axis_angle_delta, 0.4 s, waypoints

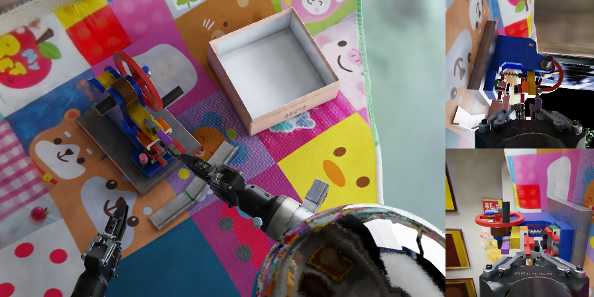R 419 -6 127, 85 52 -9, -9 -3 -100, 10. L 378 125 124, 75 -66 -4, 8 4 100, 17. Camera 33 93 1113, 35 -15 -92, -40 -92 0

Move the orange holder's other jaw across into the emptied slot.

right position: 0.3 -0.2 -0.1; rotation: 0.11 0.28 -0.95 0.3; gripper: 0.0
left position: 0.0 0.0 0.0; gripper: 1.6
